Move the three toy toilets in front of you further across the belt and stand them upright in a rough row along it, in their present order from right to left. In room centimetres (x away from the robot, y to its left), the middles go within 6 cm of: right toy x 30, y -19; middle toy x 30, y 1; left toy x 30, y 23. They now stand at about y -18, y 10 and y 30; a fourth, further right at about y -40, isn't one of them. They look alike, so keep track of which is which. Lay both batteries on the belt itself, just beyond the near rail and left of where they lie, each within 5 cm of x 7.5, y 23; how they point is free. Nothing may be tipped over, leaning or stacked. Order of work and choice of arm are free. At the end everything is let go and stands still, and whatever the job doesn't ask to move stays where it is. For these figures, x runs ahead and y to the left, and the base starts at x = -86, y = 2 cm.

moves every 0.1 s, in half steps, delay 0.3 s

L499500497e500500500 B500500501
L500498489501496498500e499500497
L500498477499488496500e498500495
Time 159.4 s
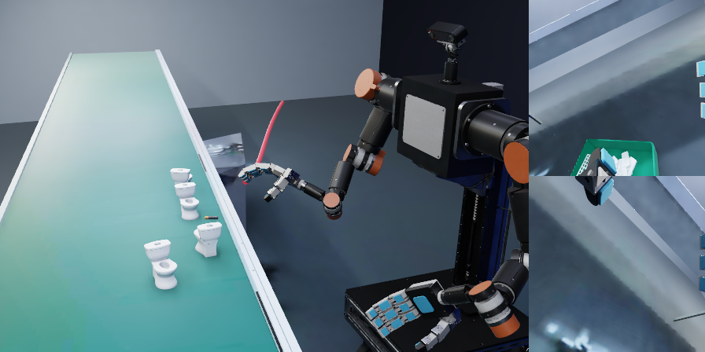C520 R497730830440571463549496413141e594701862 L599756619426537443441507581144e686706635 E500534

L498496465498484493500e497498490
L499492455500482494500e494498487
L498488446500476494500e493498485
L498486440501470492500e493496483
L500482434501468492500e490494480
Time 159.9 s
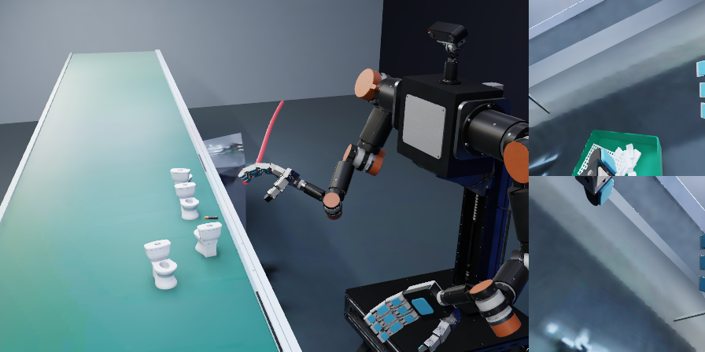C520 R497730830440571463549496413141e594701862 L599756612434541436434510574144e685706634 E500534

L501478428503466491500e489494477
L501472426505462493500e488492474
L502466424504458495500e490492475
L504462425508456496500e489492473
L503456427511456498500e487490472
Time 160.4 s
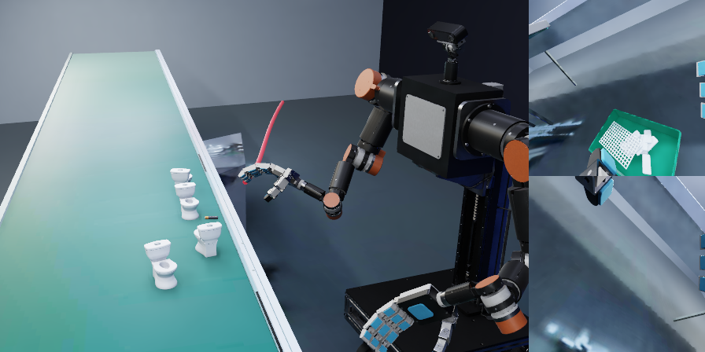C520 R497730830440571463549496413141e594701862 L599751594462547421415515550144e683705628 E500534

L502452429513454500500e487488470
L501446432513452505500e491488473
L502442437514454507500e489488473
L500438442518454509500e489486471
L496434446519454513500e489486471
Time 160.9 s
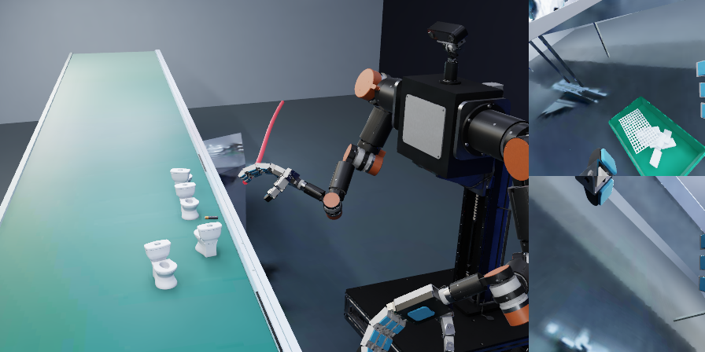C520 R497730830440571463549496413141e594701862 L601740574501558418401515508144e680702621 E500534

L493430449520456516500e489486473
L490428456521458518500e489484471
L487424459520460522500e491484473
L488422464522464523500e491484473
L485418465521466525500e491482473
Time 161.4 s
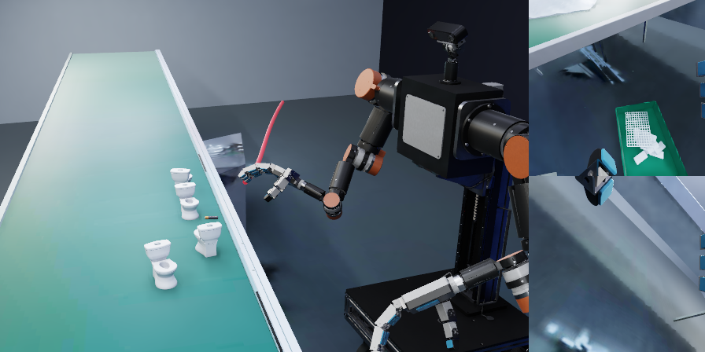C520 R497730830440571463549496413141e594701862 L600722559528575439406506465144e677698613 E500534

L484418469520468526500e492482476
L486420474520474526500e492484476
L488420474520476526500e493484478
L487422476518478526500e493484478
L488426481515484524500e493486483
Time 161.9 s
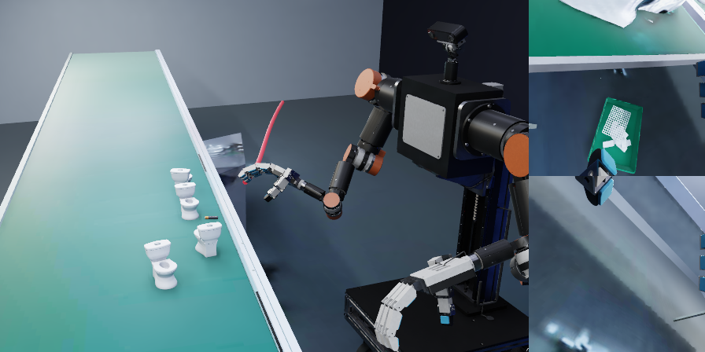C520 R497730830440571463549496413141e594701862 L596702550525590465422498437144e675694607 E500534

L491430484515486524500e495488485
L494438487513488522500e498490487
L495450490509490516500e498490489
L496460492508492513500e496492492
L498470495505496510500e498494493
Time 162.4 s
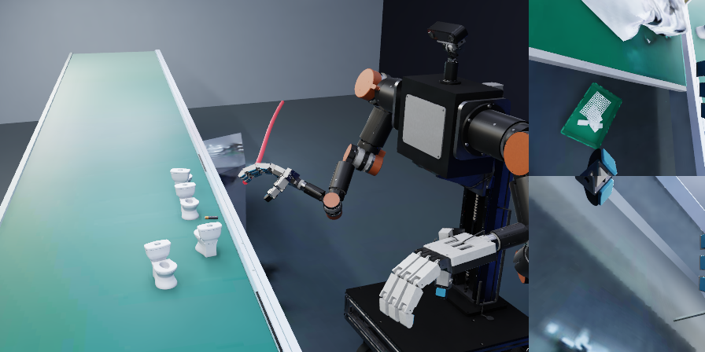C520 R497730830440571463549496413141e594701862 L593679544504599488438493422144e673689601 E500534

L497484497e499496496
L498494499e499498497
hold
hold
hold
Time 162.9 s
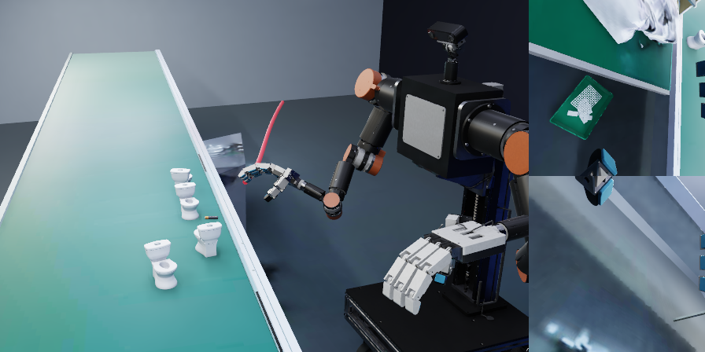C520 R497730830440571463549496413141e594701863 L592671543495600493443492418144e672688599 E500534

hold
B505498497
B509496493
B514494490
B517492489
B518490487
B518490487
B518489486
B518489486
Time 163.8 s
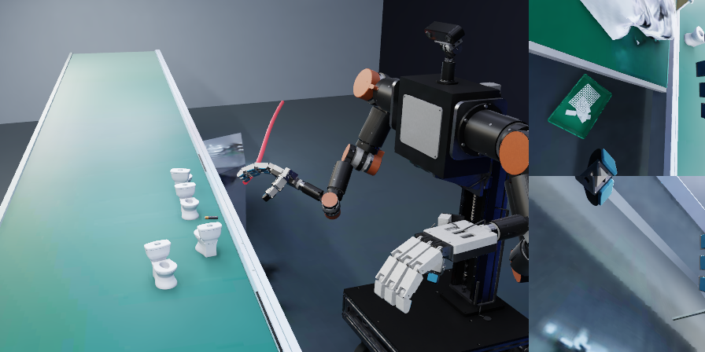C520 R494730832439571464548496412141e592701863 L587671544495600493442491419144e668688599 E500534

B519489486
B519490486
B519490486
B519490486
B518490486
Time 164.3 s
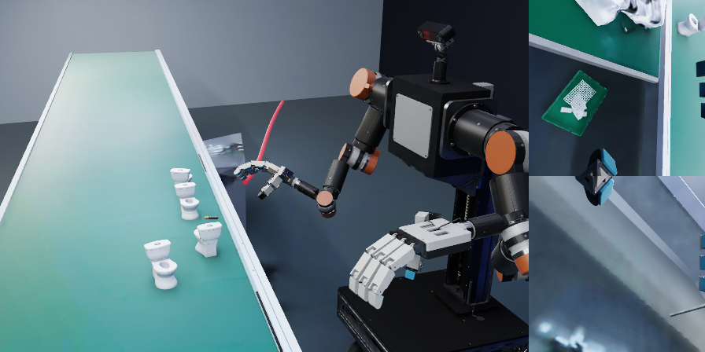C520 R490730838438571465545496411141e589701866 L574671547495600493440491421144e657688600 E500534

B518490486
B518489486
B518489487
B519489487
B519490486
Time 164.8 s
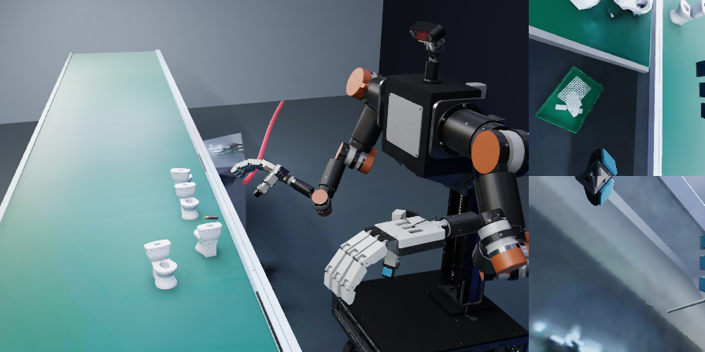C520 R486730844437571467542496410141e586701869 L562671550494600493437491423144e646688601 E500534

B519490486
B519490486
B519490486
B519490486
B519490486
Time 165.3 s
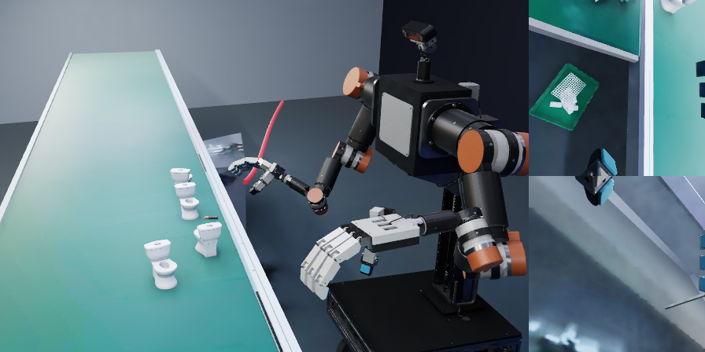C520 R483730850436571469540496408141e583701873 L549671554494600494435491424144e635688603 E500534

B518489486
B518489486
B518489486
B519490486
B519490486
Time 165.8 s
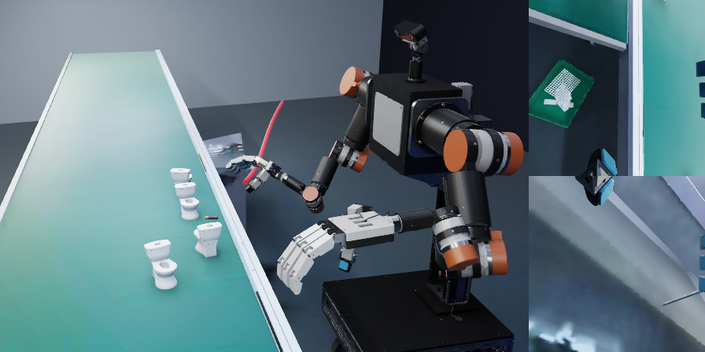C520 R479730856435571471537496407141e580701876 L537671559494600494433491426144e624688604 E500534

B519490486
B519490486
B519490486
B519490486
B519490486
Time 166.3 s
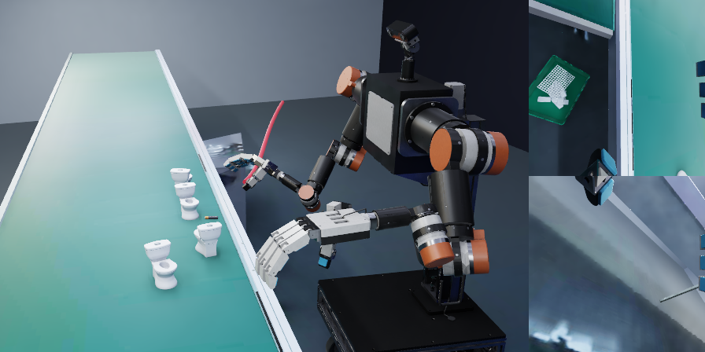C520 R476730862435571473535496406141e577701879 L526671563494600494431491428144e614688606 E500534

B519490487
B518490486
B518490486
B518490486
B519489486
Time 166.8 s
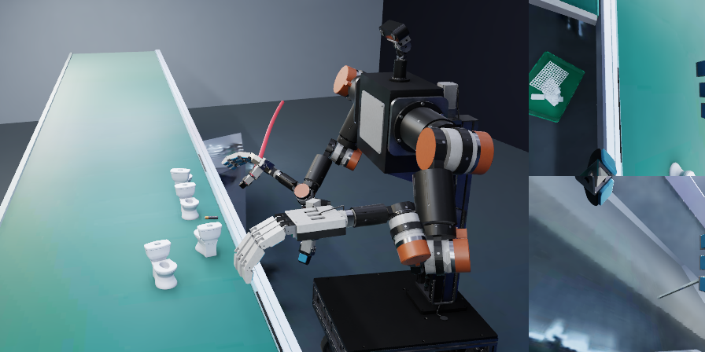C520 R472730869434571475532496405141e574701883 L513671569494600494429491430144e602688609 E500534

B519489486
B519489486
B519490486
B519490486
B519490486
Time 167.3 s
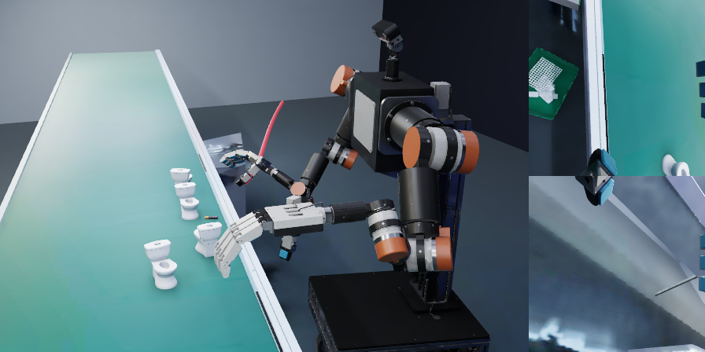C520 R470730875433571477529496404141e571701886 L501671574494600494427491433144e592688612 E500534

B519490486
B519490486
B519490486
B519490486
B519490486
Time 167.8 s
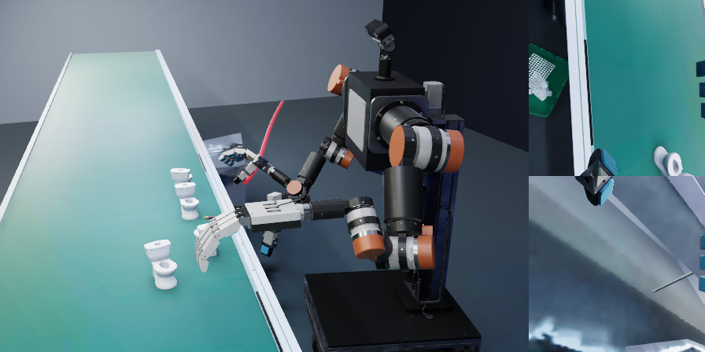C520 R467730881433571478526496404141e569701889 L491671579493600495425491435144e582688615 E500534

B519490486
B519490486
B519490486
B519490486
B518490486
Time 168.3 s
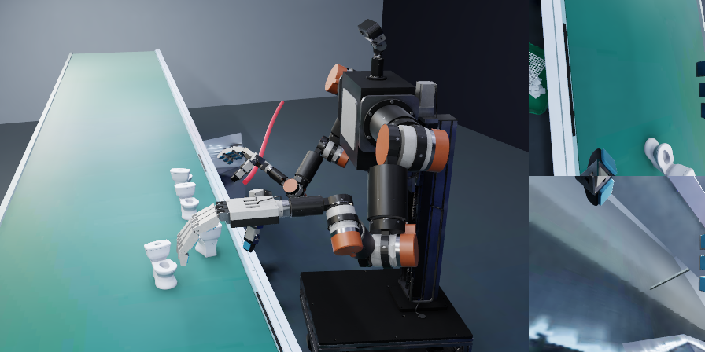C520 R464730888432571480523496403141e567701893 L479671585493600495423491437144e572688618 E500534

B518490486
B518490486
B519490486
B519490486
B519490487
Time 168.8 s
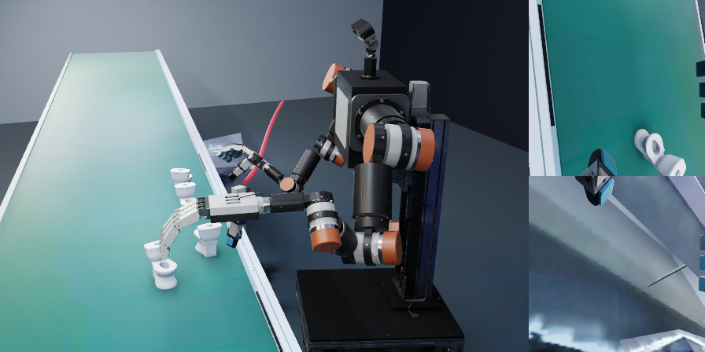C520 R462730896431571483520496402141e564701897 L467671593493600495421491439144e560688622 E500534

B519490487
B519490486
B519490486
B519490486
B519490486
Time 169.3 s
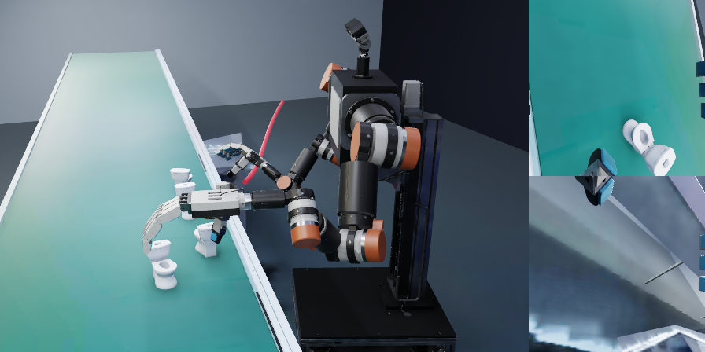C520 R460730902431571484518496402141e562701901 L457671599493600495419491441144e551688626 E500534

B519490486
B519490486
B519490486
B519490486
B519490486
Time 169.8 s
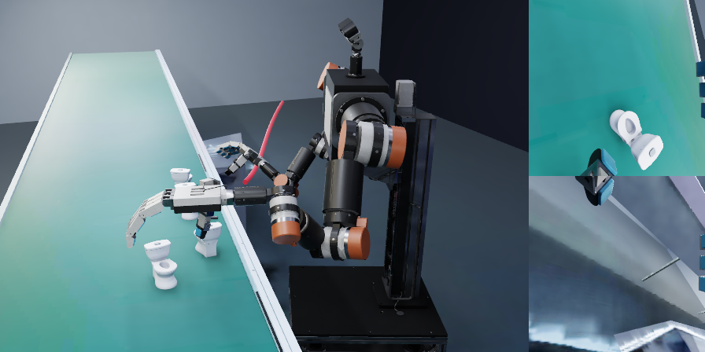C520 R457730909430571487515496401141e560701905 L445671606493600495418491444144e540688631 E500534

B519490486
B519490486
B519490486
B515493490
B510495493
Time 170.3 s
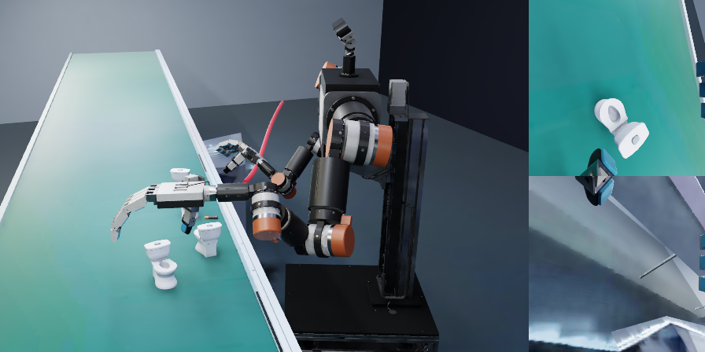C520 R456730916430571489512496401141e558701909 L434671614493600496416491446144e530688635 E500534

B506497496
hold
hold
hold
hold
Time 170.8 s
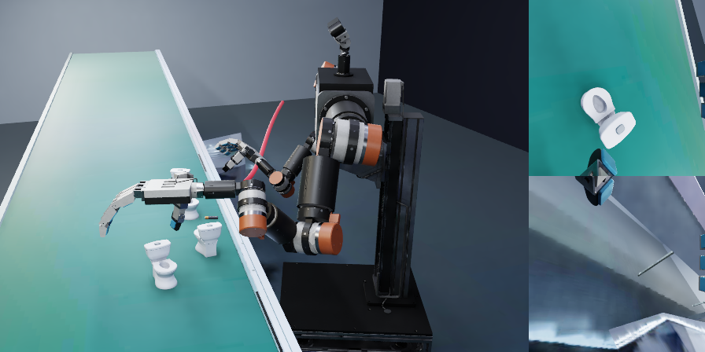C520 R455730921430571490510496401141e557701912 L427671619493600496415491448144e523688639 E501534

E728532
E728532
E682511
E611501
E540500
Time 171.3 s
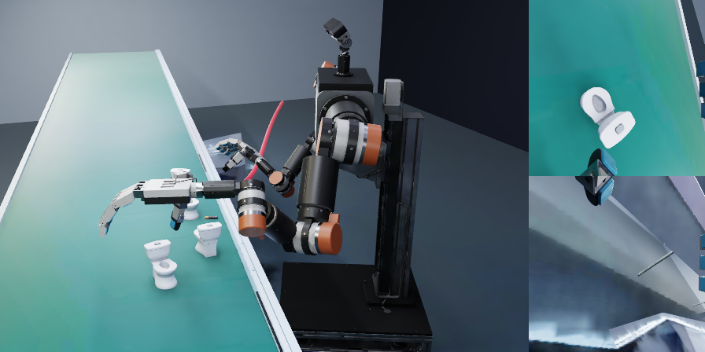C520 R455730921430571490509496401141e557701912 L427671619493600496415491448144e523688639 E513538

E506500
hold
hold
L506516508501498501480
L512530513501496501480
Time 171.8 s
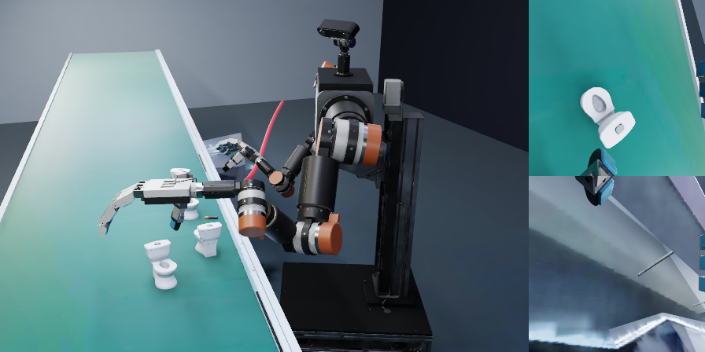C520 R455730921430571490509496401141e557701912 L427671619493600496415491448144e523688639 E546540

L514534515501496499488
L514532515501496499485e533524508
L506518508e525514499
L501508501
hold
hold
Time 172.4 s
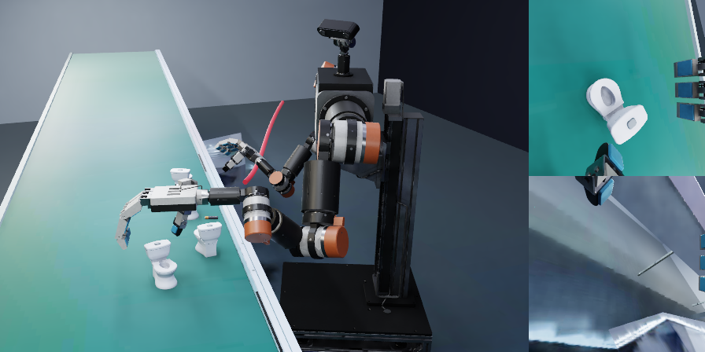C520 R455730921430571490509496401141e557701912 L429677623492600497417492445103e528693643 E546540

L504516501500506500500
L509530502499510501500
L506534503
L501536501
L499532499501500499482e524508497
L497528500501500499482e524506492
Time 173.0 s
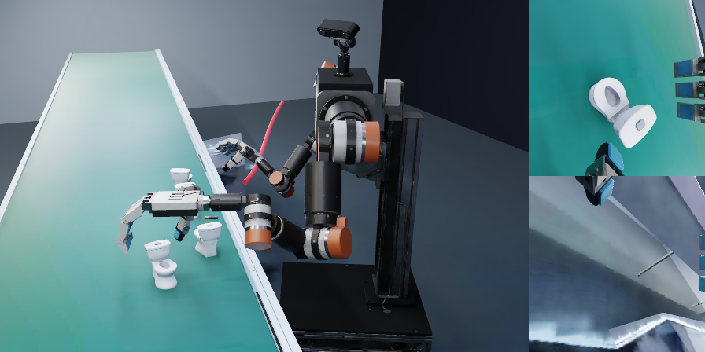C520 R455730921430571490509496401141e557701912 L431681623492600496414491449104e532694643 E546540

L496518499500500500477
L493504496500500500478
L496500499500500500489
L500500500500500500488
hold
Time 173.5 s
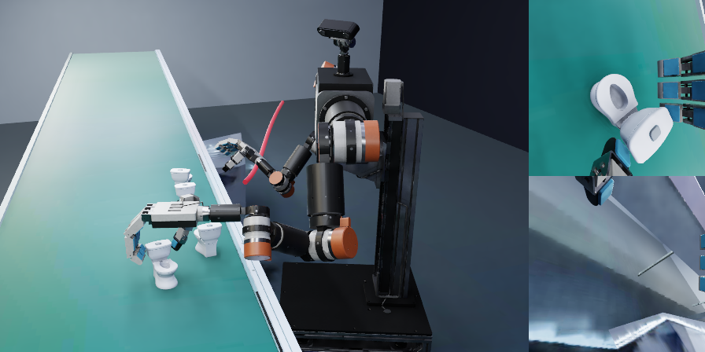C520 R455730921430571490509496401141e557701912 L430688623492600496414491449063e535696643 E546540

hold
hold
hold
hold
hold
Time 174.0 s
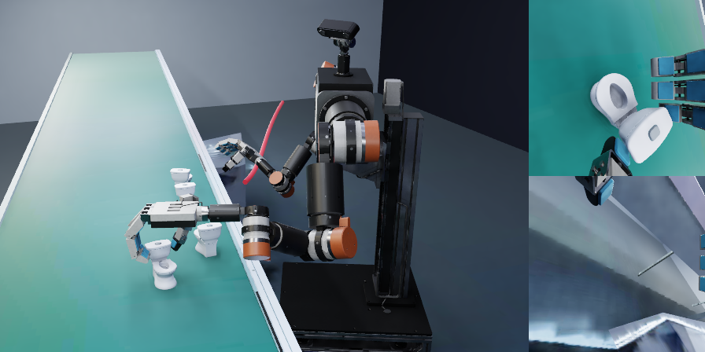C520 R455730921430571490509496401141e557701912 L429688622492600496414491449052e535696642 E546540

L500484500
L500468500
L499466499
L499468499e501484472
L500482497e506490478
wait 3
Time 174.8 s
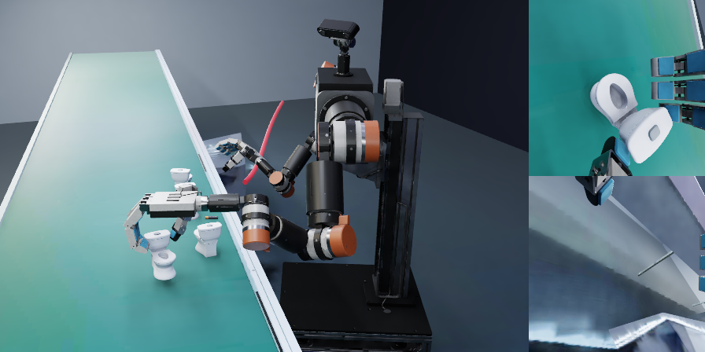C520 R455730921430571490509496401141e557701912 L429681623492600497415492449052e534693638 E546540

L479500497500498500500
L456500493
L444504490500496500500
L438508488500492500500
L459516495
L479522500
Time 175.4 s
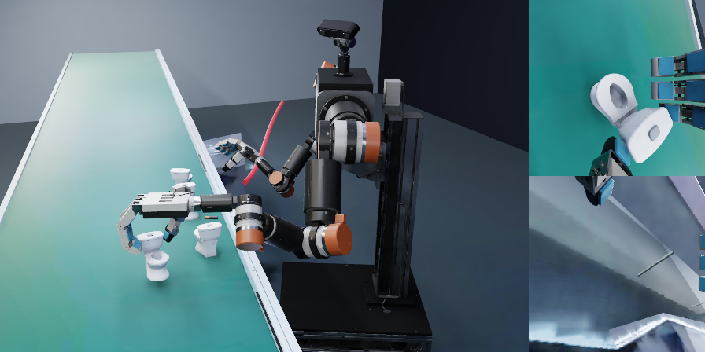C520 R455730921430571490510496401141e557701912 L423681621492600496415491447052e530691638 E546540

L490528499
L497528500
L499518501
L500506503
hold
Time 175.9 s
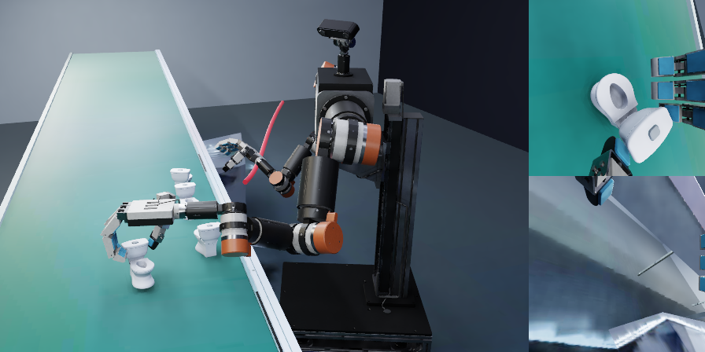C520 R455730921430571490509496401141e557701912 L415686619492600496417491445052e525690641 E546540

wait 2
L503500500500500500526
L504500501500500500526
L504500501500500500533
L504500501500500500526
L503472500500500500515
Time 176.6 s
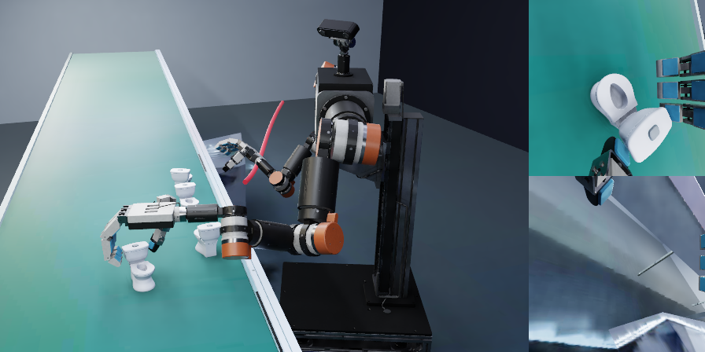C520 R455730921430571490509496401141e557701912 L415688620492600496417491445066e526690641 E546540

L503442500500500500507
L509432505499506501508
L516432509497512500506
L522460514494522500500
L528486520493532502500
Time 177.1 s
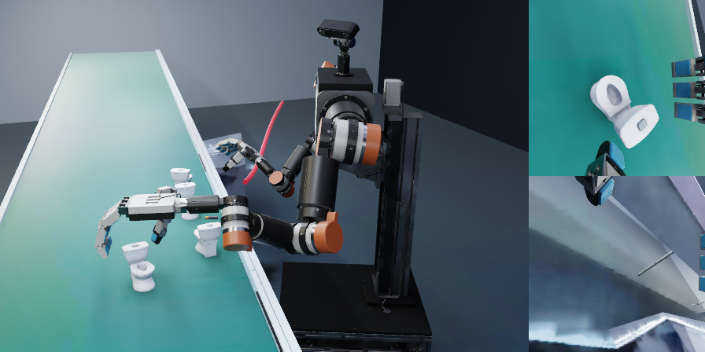C520 R455730921430571490509496401141e557701912 L416680621492600497416492446099e525688639 E546540

L533498524496534502495
L534500525496534502494
L535500526494536500494
L535500526494536500500
L535500526494534500500
